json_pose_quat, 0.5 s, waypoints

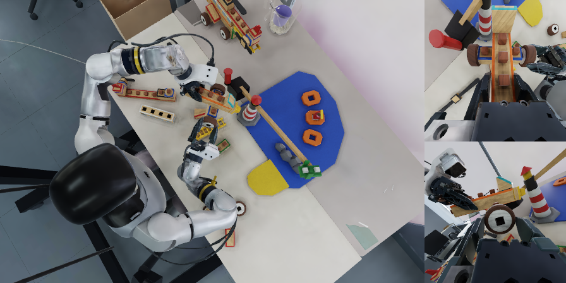R 290 30 147, 87 49 5, 42 -69 -58, 52. L 327 106 185, 17 -43 -89, -78 -61 15, 31. Camera 177 -135 900, 11 15 -98, 78 -63 0
{"right": {"position": [0.290, 0.030, 0.147], "rotation": [0.389, -0.688, 0.039, -0.612], "gripper": 0.052}, "left": {"position": [0.327, 0.106, 0.185], "rotation": [0.166, 0.881, -0.408, 0.172], "gripper": 0.031}}

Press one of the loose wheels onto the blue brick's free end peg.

{"right": {"position": [0.292, 0.028, 0.154], "rotation": [0.385, -0.690, 0.035, -0.612], "gripper": 0.018}, "left": {"position": [0.328, 0.105, 0.186], "rotation": [0.167, 0.880, -0.409, 0.174], "gripper": 0.000}}
